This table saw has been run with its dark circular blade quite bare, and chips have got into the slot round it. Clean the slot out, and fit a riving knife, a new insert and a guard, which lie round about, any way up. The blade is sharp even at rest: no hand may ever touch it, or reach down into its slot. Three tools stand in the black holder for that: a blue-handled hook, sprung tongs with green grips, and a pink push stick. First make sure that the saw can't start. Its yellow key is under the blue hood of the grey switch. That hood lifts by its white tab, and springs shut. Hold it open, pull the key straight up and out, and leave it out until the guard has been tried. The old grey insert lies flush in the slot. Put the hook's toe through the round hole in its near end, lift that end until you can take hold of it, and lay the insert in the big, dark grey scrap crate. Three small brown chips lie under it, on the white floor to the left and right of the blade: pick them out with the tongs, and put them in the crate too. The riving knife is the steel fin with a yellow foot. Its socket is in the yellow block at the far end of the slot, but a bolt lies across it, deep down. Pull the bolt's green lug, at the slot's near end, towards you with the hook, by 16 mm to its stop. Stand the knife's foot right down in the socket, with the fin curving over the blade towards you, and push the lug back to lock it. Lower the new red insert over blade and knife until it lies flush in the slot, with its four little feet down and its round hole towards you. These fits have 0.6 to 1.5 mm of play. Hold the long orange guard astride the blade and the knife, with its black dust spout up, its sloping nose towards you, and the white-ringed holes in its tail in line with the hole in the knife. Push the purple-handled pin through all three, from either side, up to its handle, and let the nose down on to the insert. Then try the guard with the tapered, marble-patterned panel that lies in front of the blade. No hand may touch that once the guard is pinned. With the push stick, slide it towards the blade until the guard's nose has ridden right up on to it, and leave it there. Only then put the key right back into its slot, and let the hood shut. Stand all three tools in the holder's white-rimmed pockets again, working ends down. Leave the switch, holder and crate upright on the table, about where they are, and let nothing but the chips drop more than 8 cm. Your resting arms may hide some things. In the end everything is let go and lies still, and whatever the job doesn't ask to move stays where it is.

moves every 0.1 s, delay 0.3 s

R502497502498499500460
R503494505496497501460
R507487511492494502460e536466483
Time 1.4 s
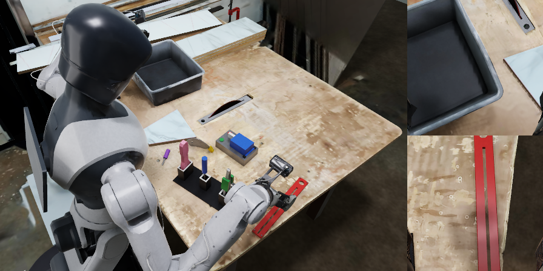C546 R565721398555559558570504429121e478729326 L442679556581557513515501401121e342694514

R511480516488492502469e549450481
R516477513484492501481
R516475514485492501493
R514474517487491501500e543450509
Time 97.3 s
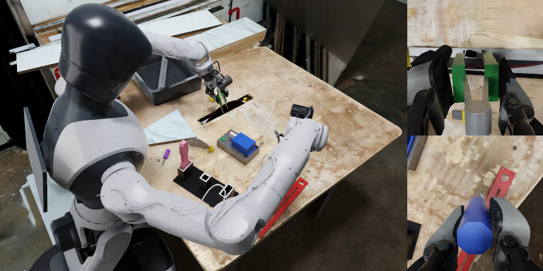C546 R579699426518582555595501468021e516663334 L521737533548584474422527444038e422653527

L501500501500500500483
L501500500500500500488
L501499500500500500489
L501499500500500500489
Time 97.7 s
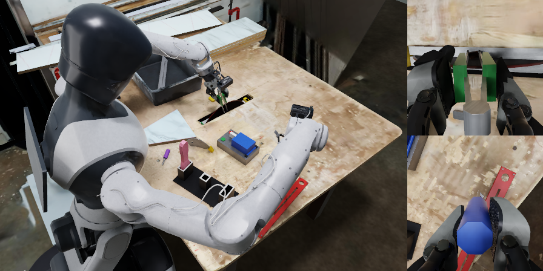C546 R579699426518582555595501468021e516663334 L522737534548584474422527444033e423653527

hold
hold
hold
hold
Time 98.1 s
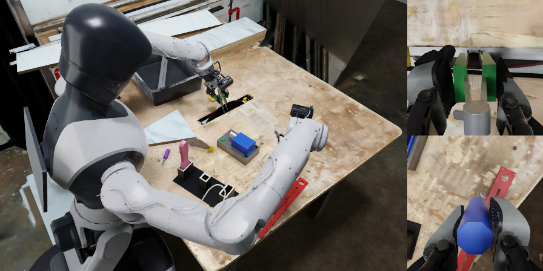C546 R579699426518582555595501468021e516663334 L522737534548584474422527444033e423653526

L498494499
L497488498
L494473495
L491462493
L491458494
L490461494
L483468500499497500490e479475498
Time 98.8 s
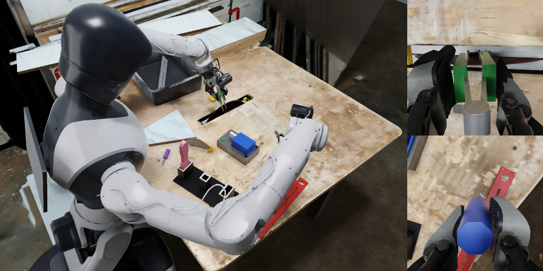C546 R579699426518582555595501468021e516663334 L520731533547584474422526443033e420649527

L477472506499494500490e474477499
L466469516499490501490
L459463518497487501490
L455461524496485501490
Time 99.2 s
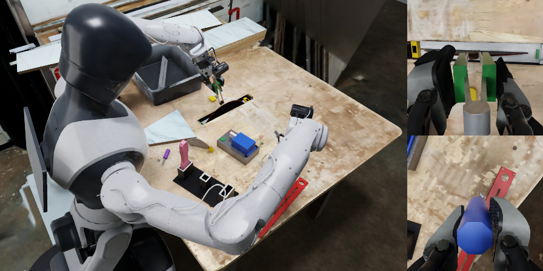C546 R579699426518582555595501468021e516663334 L514716531548584474424526441033e411639527

L454463528496484502490
L455468537496481502490
L458472542495480502490
L459478547495479502490
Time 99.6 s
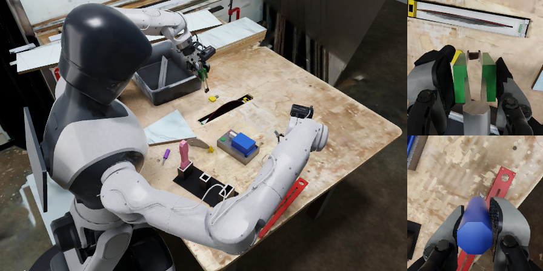C546 R579699426518582555595501468021e516663334 L497703540550584480436520426033e394632527

L460479551496478502490e473508501
L465484555495477502490e483511504
L471488556494477501490
L480499556495479502490
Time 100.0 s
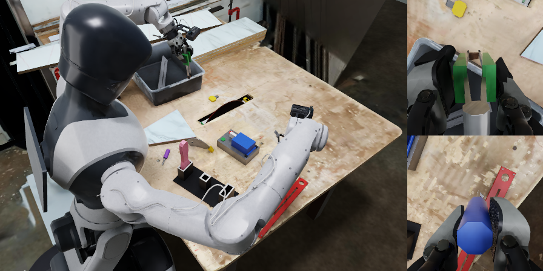C546 R579699426518582555595501468021e516663334 L479693557550586489460512409033e381630526

L488509555496482503490
L493515545497486503490
L496518537498488503490e521517510
L498528521499493502490e509520510
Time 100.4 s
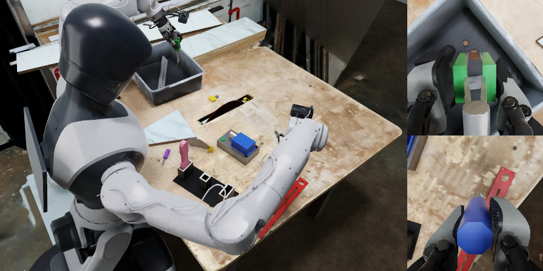C546 R579699426518582555595501468021e516663334 L468690580550586498490503401033e380633527

L500537508
L499551501
L499558499
L496556498
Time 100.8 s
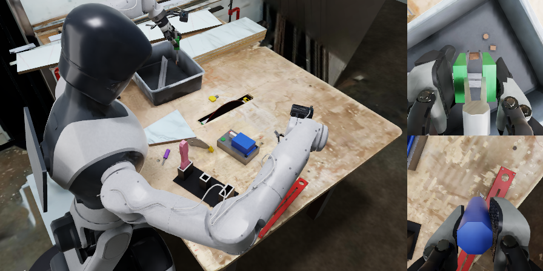C546 R579699426518582555595501468021e516663334 L467698592548588503503501400033e388638531

L497548498
L499534498
L498526498e499514504
L499517499e498512504
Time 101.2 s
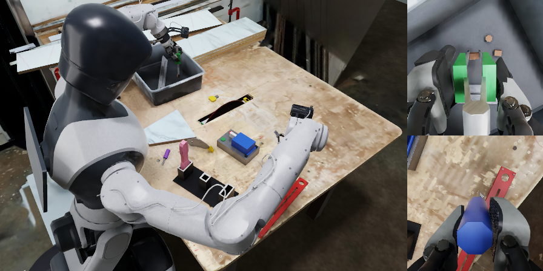C546 R579699426518582555595501468021e516663334 L467719593548588503504501400033e388645533

L500513499
L501506499
L500502500
hold
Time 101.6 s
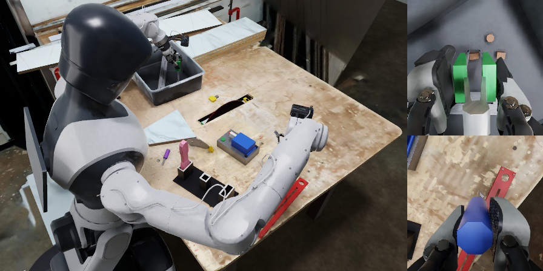C546 R579699426518582555595501468021e516663334 L467728592547588502504501400033e388649535

hold
hold
L500501500500500500514
hold
hold
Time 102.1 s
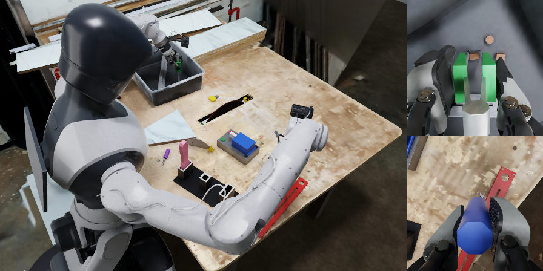C546 R579699426518582555595501468021e516663334 L467729592548588502503501400033e388649535

L500500500500500500491
L500500500500500500490
L500500500500500500494
hold
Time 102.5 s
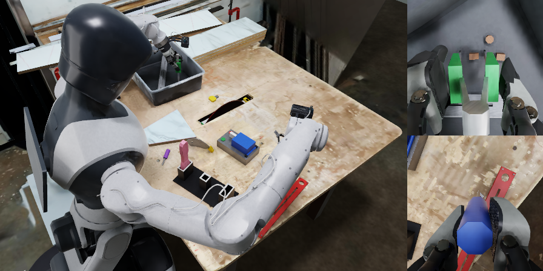C546 R579699426518582555595501468021e516663334 L467729592548588502504500400044e388649535

hold
hold
hold
hold
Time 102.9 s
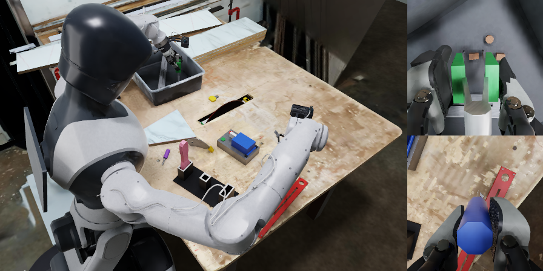C546 R579699426518582555595501468021e516663334 L467729592548588502504500400038e388649535

L500493500
L500487500
L501469500
L501457500
L503443500
L502437501
L504442501
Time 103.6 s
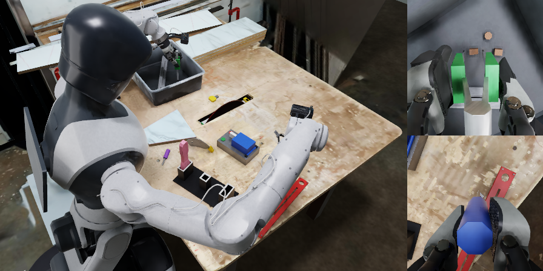C546 R579699426518582555595501468021e516663334 L466722592546589502504500400038e387647534

L503451501e501493497
L505468490500501500500e495497499
L509479480500502499500
L513490461500505500500
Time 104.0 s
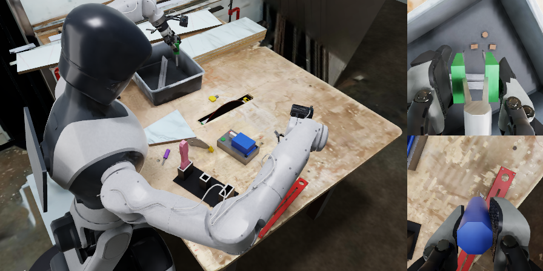C546 R579699426518582555595501468021e516663334 L466700592546589502504500400038e386641532

L516493449501506501500
L519495438501508501500
L519495435501508501500
L519496433501508502500
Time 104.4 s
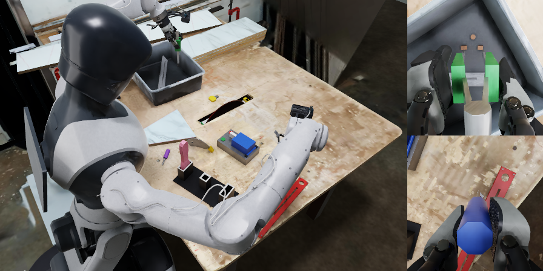C546 R579699426518582555595501468021e516663334 L470693581546589501501501400038e382639531

L520496433501509501500
L520498432502509501500
L519499433502508500500
L518501432502508500500e509491496
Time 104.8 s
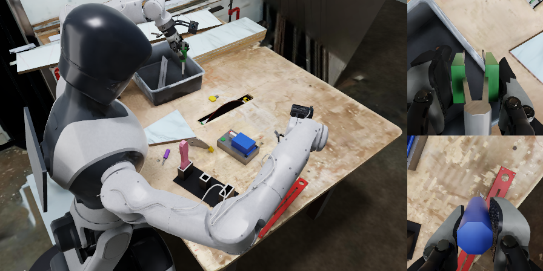C546 R579699426518582555595501468021e516663334 L478692556544590498491502400038e378636529

L518503433502507500500
L518507432502507499500
L517508432503507499500
L516509432503507499500
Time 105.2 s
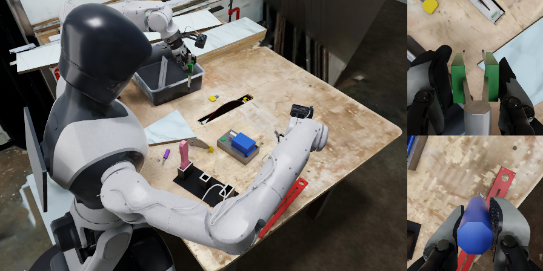C546 R579699426518582555595501468021e516663334 L487692526543590496481505402038e383630526

L517509432503507499500
L516511433503507499500
L516511433503507499500e538489484
L516511433501507500500e541493483
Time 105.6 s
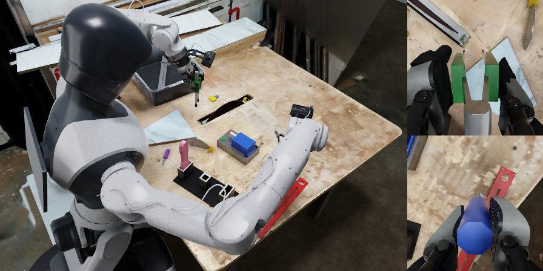C546 R579699426518582555595501468021e516663334 L495695499546589496473509404038e393624522

L517510432500508500500
L518510434499508500500
L518509434498508500500
L519510435497508501500
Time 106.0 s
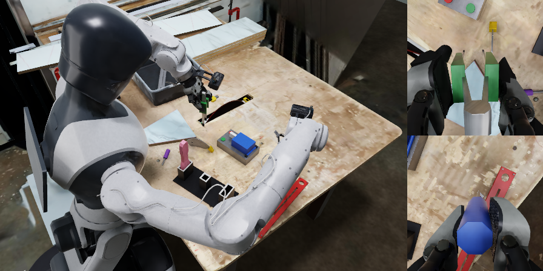C546 R579699426518582555595501468021e516663334 L502699475546588495466512407038e407620515

L519510434496509501500
L520510435495509501500
L519511435494509502500
L518510440494508502500
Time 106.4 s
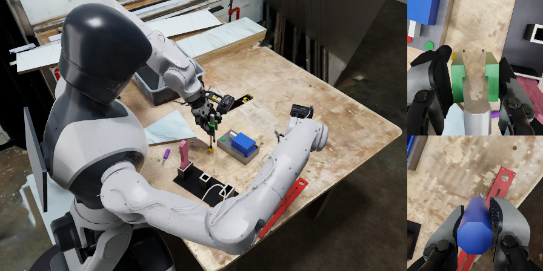C546 R579699426518582555595501468021e516663334 L510703448545588486455509411038e424620504

L517509445494507501500
L514506455495506501500
L510505464496505501500e515505473
L508503477497503501500e507500479
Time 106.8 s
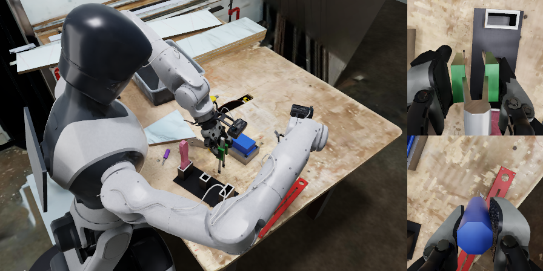C546 R579699426518582555595501468021e516663334 L517707423541588474445501417038e439625492

L506502488
L504500496
hold
hold
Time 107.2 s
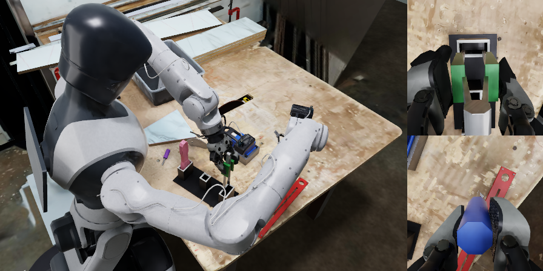C546 R579699426518582555595501468021e516663334 L521709409537587467439496421038e445628483

hold
L500510501
L500521501500501500500
L498531501
L497530499
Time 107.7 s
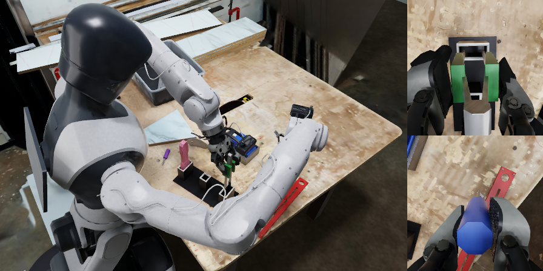C546 R579699426518582555595501468021e516663334 L522709409538586467440496420038e446629482

L497525499
L498520500
L498516501
L498513500
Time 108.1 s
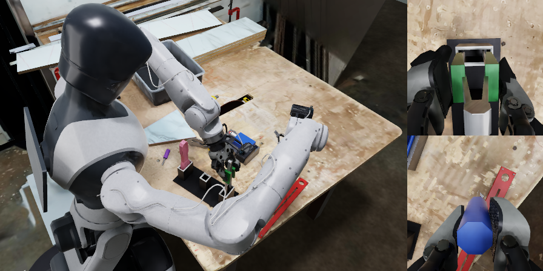C546 R579699426518582555595501468021e516663334 L522719409538586467439496421038e448632482

L498511500
L499510500
L499508500
L499507500
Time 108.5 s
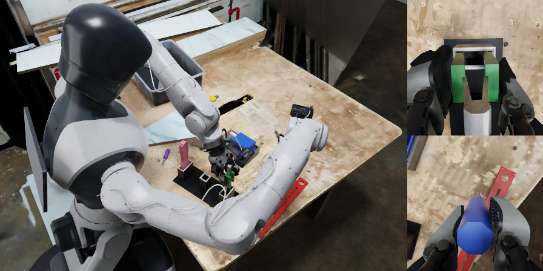C546 R579699426518582555595501468021e516663334 L522724409538587467439496421038e450635482

L500507501
L499507501e503508505
L499506500e503508505
L499503498499500500520
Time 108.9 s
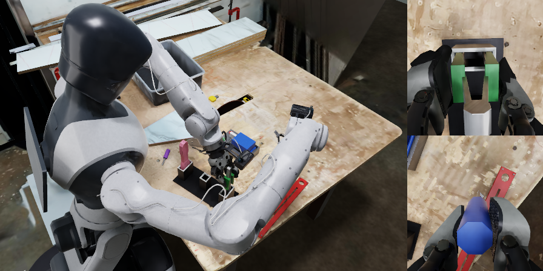C546 R579699426518582555595501468021e516663334 L522728409537587467439496421038e451636482

L499501499499500500520
L499500500500501500513
hold
hold
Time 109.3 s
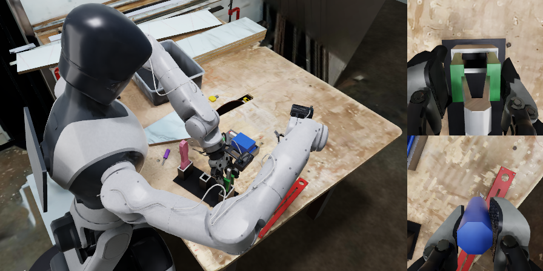C546 R579699426518582555595501468021e516663334 L522729409538587467439496421051e451638482

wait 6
L497495502
L495489504
L491475509
L487465512
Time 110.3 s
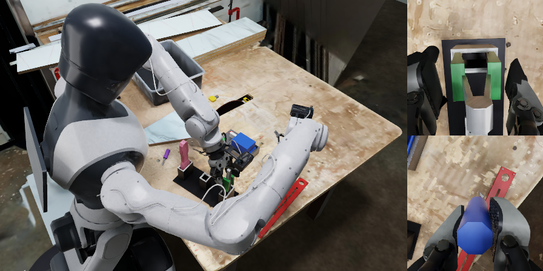C546 R579699426518582555595501468021e516663334 L521729409537587467438496421058e451638483

L489465519499498498500
L490470523500496496500
L494482537501492493500
L498491545501490490500
